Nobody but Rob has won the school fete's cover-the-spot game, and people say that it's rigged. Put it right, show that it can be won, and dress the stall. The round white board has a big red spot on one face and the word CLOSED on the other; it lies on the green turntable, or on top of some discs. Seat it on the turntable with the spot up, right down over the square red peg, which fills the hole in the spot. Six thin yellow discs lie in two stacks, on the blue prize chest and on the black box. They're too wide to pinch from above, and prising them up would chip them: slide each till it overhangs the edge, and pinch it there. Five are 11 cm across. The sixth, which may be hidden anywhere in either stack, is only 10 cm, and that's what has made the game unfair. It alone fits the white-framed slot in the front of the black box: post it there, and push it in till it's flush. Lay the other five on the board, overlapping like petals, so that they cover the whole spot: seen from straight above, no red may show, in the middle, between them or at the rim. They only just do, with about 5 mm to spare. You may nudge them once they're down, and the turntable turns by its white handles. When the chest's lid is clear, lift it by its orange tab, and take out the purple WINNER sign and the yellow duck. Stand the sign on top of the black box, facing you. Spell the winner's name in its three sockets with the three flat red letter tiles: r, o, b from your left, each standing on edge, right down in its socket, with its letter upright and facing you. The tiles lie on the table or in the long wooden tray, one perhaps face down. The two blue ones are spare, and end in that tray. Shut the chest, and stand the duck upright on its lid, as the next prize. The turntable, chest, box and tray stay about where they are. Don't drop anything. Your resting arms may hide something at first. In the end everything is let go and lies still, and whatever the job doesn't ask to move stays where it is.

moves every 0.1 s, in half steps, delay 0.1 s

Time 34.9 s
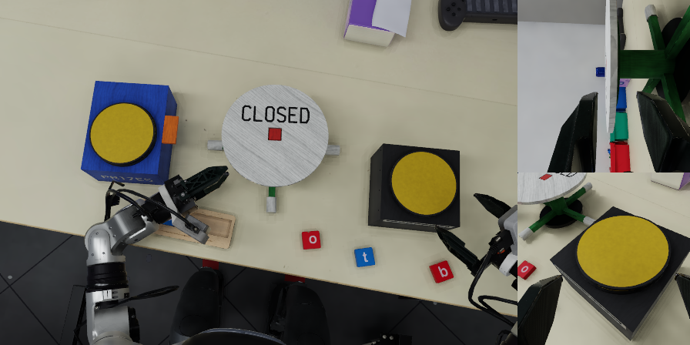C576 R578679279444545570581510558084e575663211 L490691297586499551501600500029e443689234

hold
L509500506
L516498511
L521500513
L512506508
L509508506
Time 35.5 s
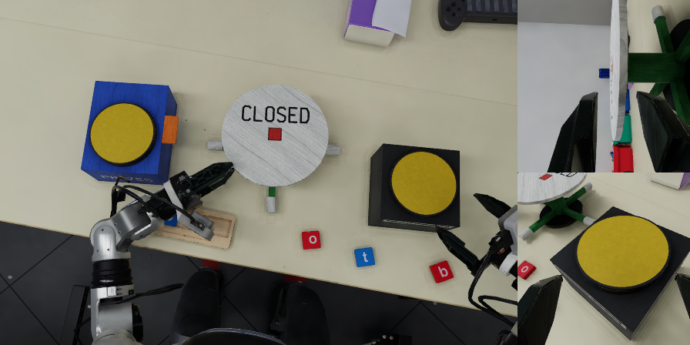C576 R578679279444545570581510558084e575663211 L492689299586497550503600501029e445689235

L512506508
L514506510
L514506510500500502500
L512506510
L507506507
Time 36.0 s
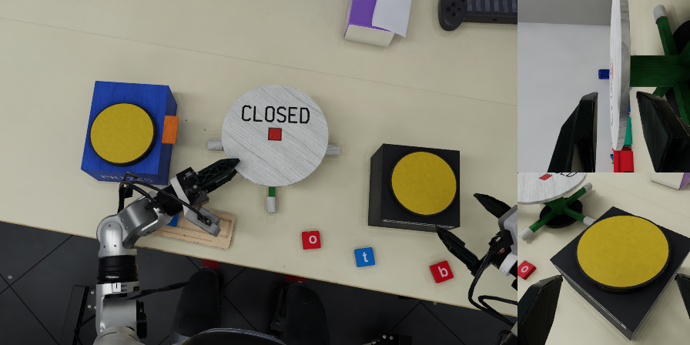C576 R578679279444545570581510558084e575663211 L495689300586498550502600501029e446689237

L505506503
L502506500498498500471
L502504500500498500471
L500504500500500502485
L500500500500500502495
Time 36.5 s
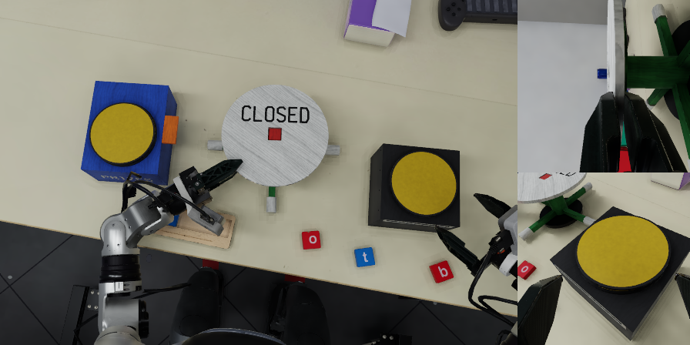C576 R578679279444545570581510558084e575663211 L496690301586498551502600500006e447689237

L500500500500500500495
L500498500500500500495
hold
hold
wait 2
L500480500
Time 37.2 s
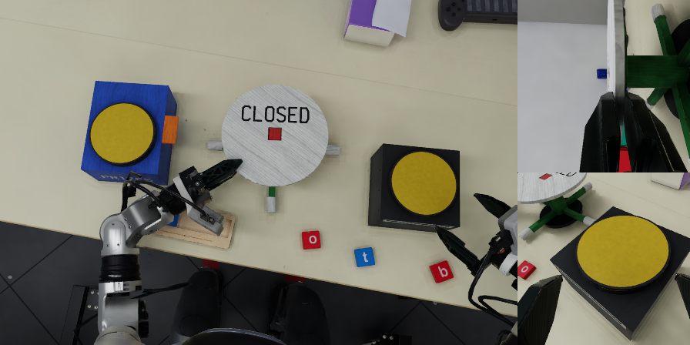C576 R578679279444545570581510558084e575663211 L496690301586498551502600500006e447689237

L500462498
L498422486
L495390474
L492372467
L494366465
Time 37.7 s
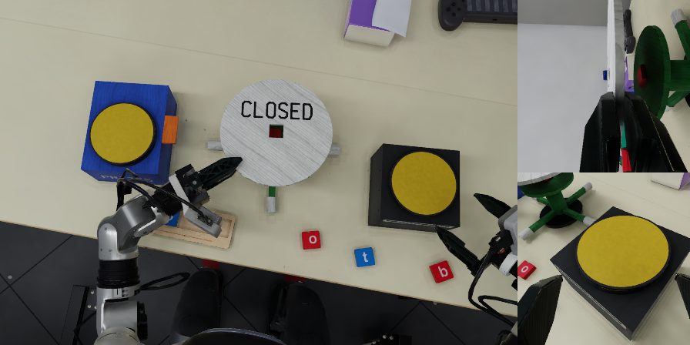C576 R578679279444545570581510558084e575663211 L496677298586500551500600500006e446689236

L497416474
L499460486
L498494498
hold
hold
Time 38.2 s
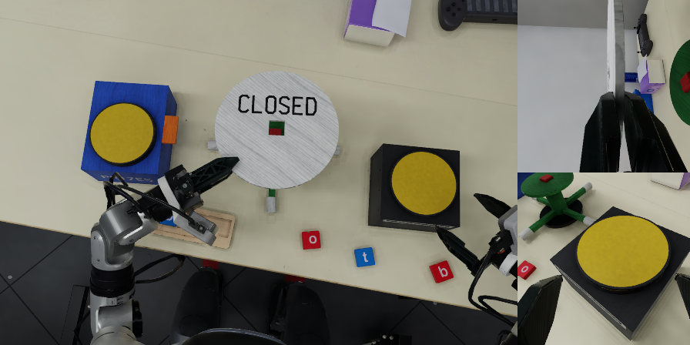C576 R578679279444545570581510558084e575663211 L495664294586498550502600500006e444688237

L496500503
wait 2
L498498502500500498495e500500500
L500492498499502492495e500500500
L501482494497504484495e500500498
L500470490496506476495e501502496
L499462486494508469495e501502494
L498452480493512461495e503504491
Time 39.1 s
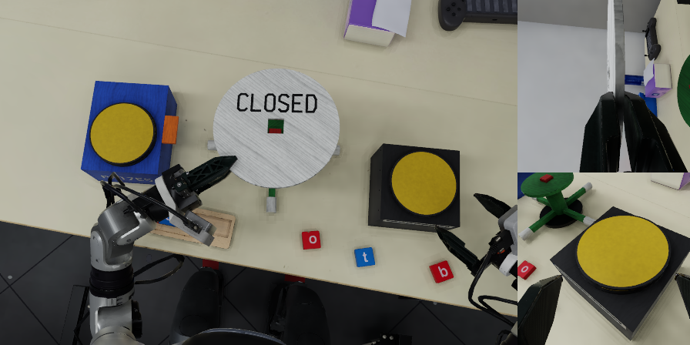C576 R578679279444545570581510558084e575663211 L495660294587491549511599499006e444688236

L494444477492514453495e502504489
L488438478488514445495e504504487
L480434479485514440495e504504487
L471434483482516434495e503504485
L461436489479516431495e503504485
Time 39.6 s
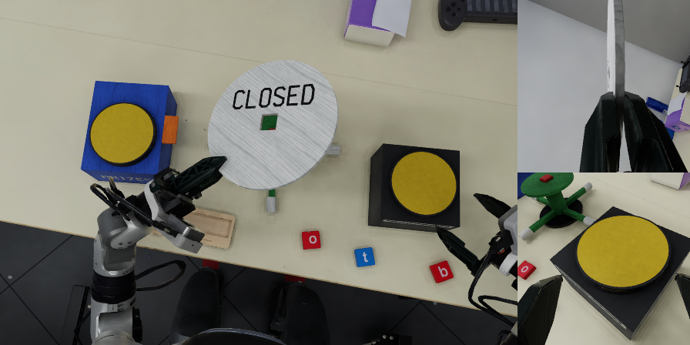C576 R578679279444545570581510558084e575663211 L492647290581462544547587488006e444689234

L453442496475516427495e505504485
L443450502468516424495e505506483
L439462509464518423495e505504481
L436476518460518424495e505504481
L436490526458520424495e505504483
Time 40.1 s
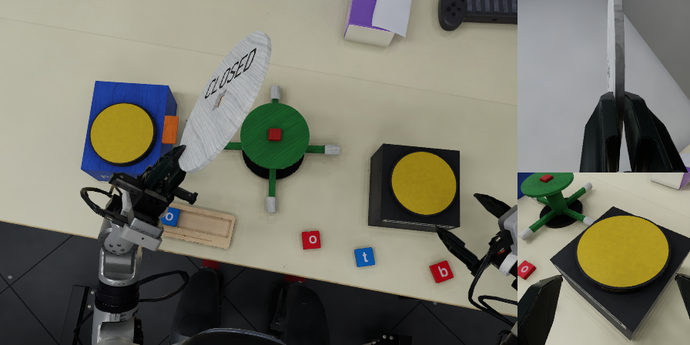C576 R578679279444545570581510558084e575663211 L481635290559435549581550469006e445690231

L441506533454520425495e505504483
L447524536450522428495e505504481
L458540538447522430495e504504479
L470552538443524433495e506504479
L486562535444528437495e507502481
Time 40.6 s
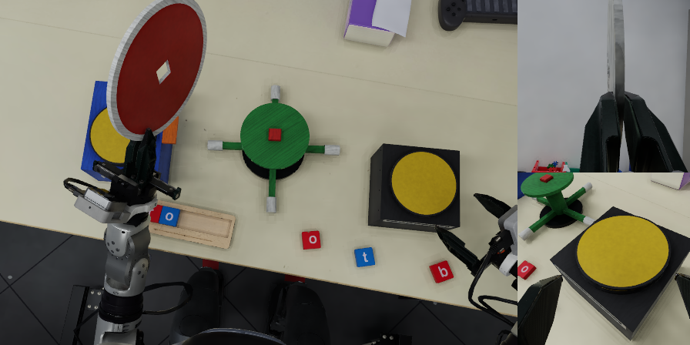C576 R578679279444545570581510558084e575663211 L466638299524435572585478452006e446691226

L501570528443530441495e506502479
L516574522443532445495e504502479
L531574513444534449495e505502481
L543572504447536453495e505502481
L554568494449536456495e505500481
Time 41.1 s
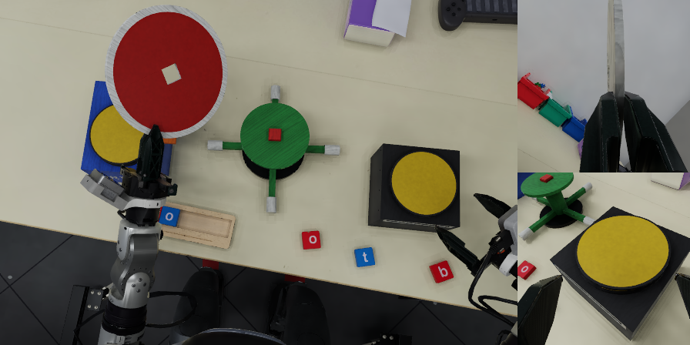C576 R578679279444545570581510558084e575663211 L465653306517461590558429459006e446691222

L562560485454536459495e505500481
L565552476457538463495e505500483
L568542470461538466495e507500482
L567534464466536471495e505500485
L562524462471534475495e505500485
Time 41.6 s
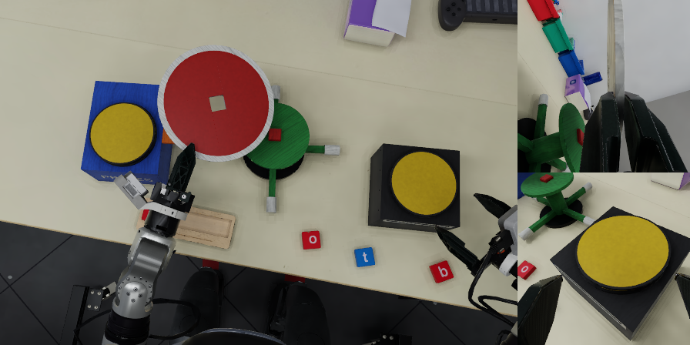C576 R578679279444545570581510558084e575663211 L477669304536492593522404483006e447691218

L558516461475532476495e506500487
L552510462480528477495e506500489
L547506465484524480495e504500489
L539500469489520484495e503500491
L530496476492516489495e503500493
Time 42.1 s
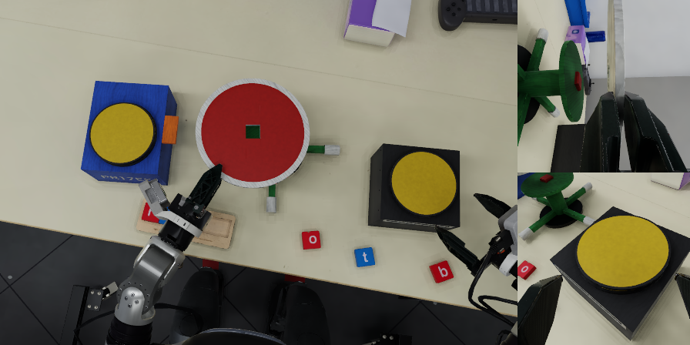C576 R578679279444545570581510558084e575663211 L487674297553502584505400499006e448691216

L519494482497510492495e503500495
L512492490501506494495e504500497
L507492495
L505492495
L504494497
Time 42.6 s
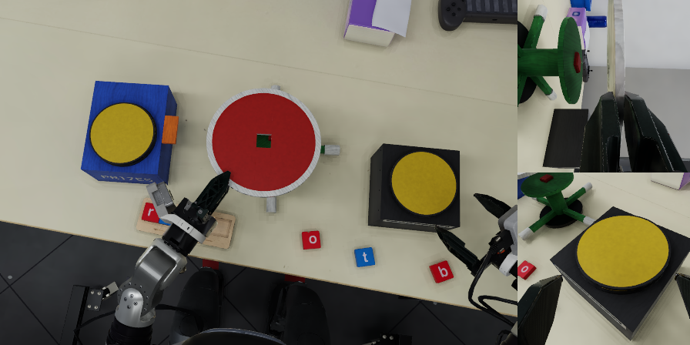C576 R578679279444545570581510558084e575663211 L490674295558504581502400503006e448691215

L504494497
L504496497
hold
hold
hold
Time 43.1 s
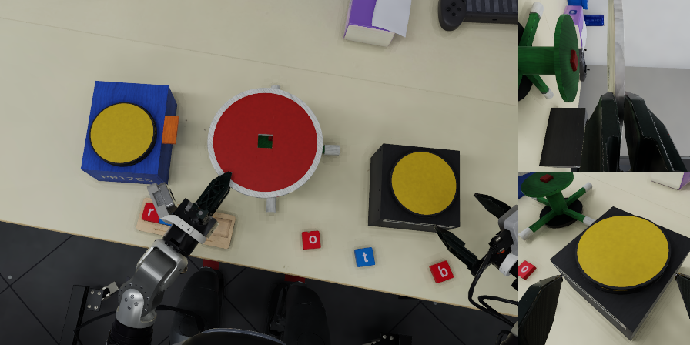C576 R578679279444545570581510558084e575663211 L490674294559502581501400502006e448691215

L511514514
L517524525
L520534531
L517532525
L514526522
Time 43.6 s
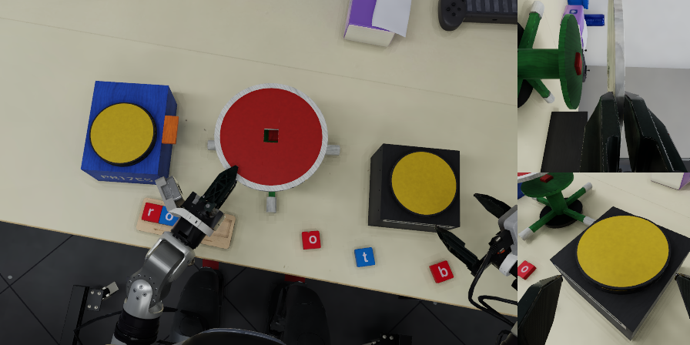C576 R578679279444545570581510558084e575663211 L493677298559501581500400501006e450692218

L511522514e526506508
L506520509e527504501
L503520508
L501520508
L503518508
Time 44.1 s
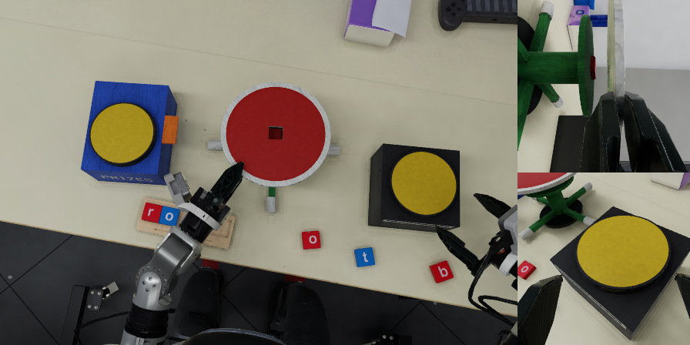C576 R578679279444545570581510558084e575663211 L495682300559502581501400502006e454692219

L503514508
L503510506
L503504504e516502501
Le516502499
hold
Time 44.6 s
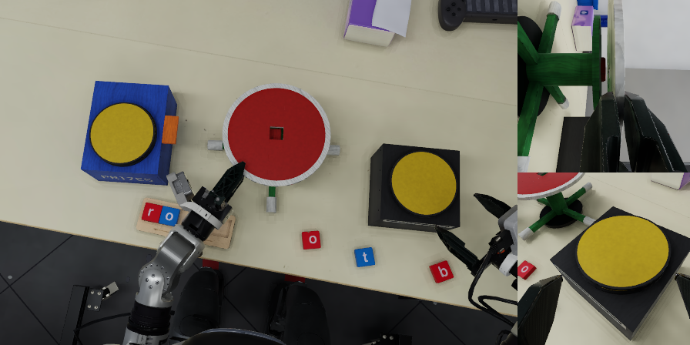C576 R578679279444545570581510558084e575663211 L495684301559501581500400502006e455692219

hold
hold
hold
hold
hold
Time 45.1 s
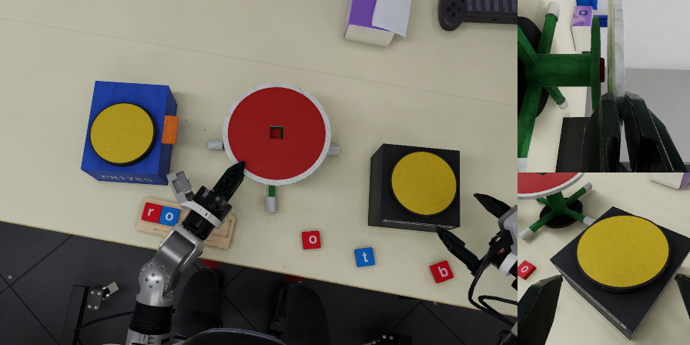C576 R578679279444545570581510558084e575663211 L495684302559502581501400502006e456693219

hold
L498502500
L496504501502498500495
L496502501
hold
L498506498
L498512498
L498516498
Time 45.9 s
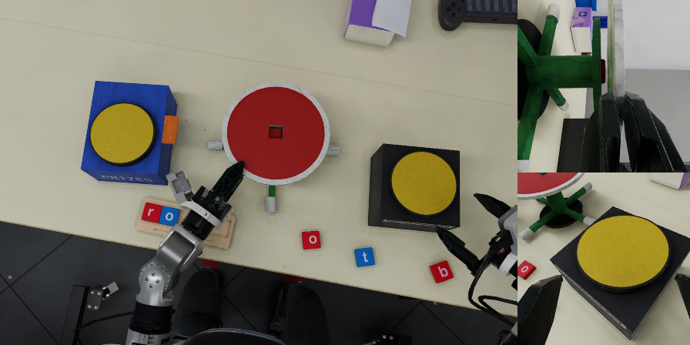C576 R578679279444545570581510558084e575663211 L495685302558501581501400501006e456693219

L500516500
L502510498e514500498
L502506498e514500498
L500504498
hold
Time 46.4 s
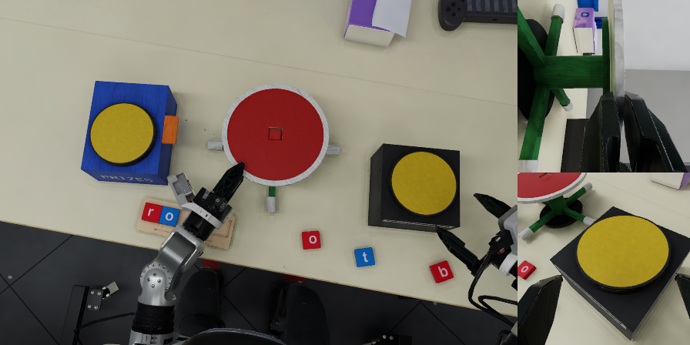C576 R578679279444545570581510558084e575663211 L495687302558501581500400500006e457693219

hold
hold
R495502519499504486487 L500502500498500500517
R493506540499508472487 L500500500500500500517
R489510553497510462479 L500500500500500500513
R489510555497512460485
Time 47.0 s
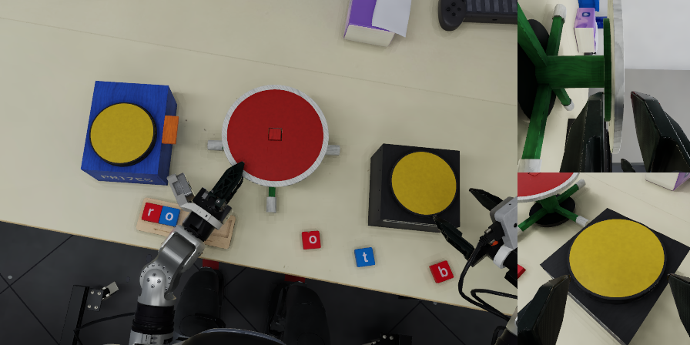C576 R577679283450549571583503556069e575663213 L495687302558501581501400500021e457693218

R489512555497514458479 L482500479500500502500
R491510554498514458486 L464500456501500504500
R493512552497512458479 L462496460507498517500
R493514552497512460486 L472488479515496530500
R491514554497514460479 L478492492520494541500
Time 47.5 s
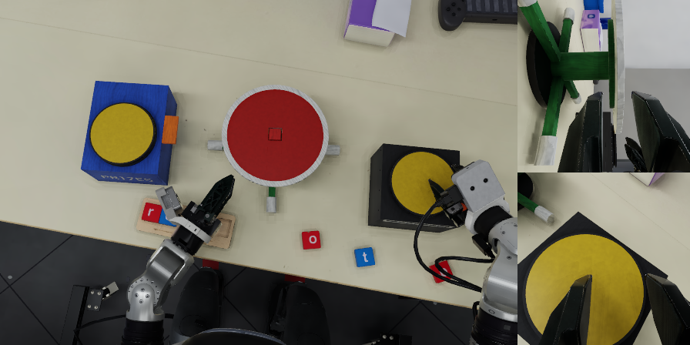C576 R575680295474562574585478549037e575662220 L490687296557503582506400500022e454691212

R491516554497514458486 L474498492518492545500
R495514552497514458481 L473498495518490545500
R496516547497514458488 L473498497518490544500
R499522551498512466487 L474496501518490544500
R502530557499510472493 L474496503518492545500
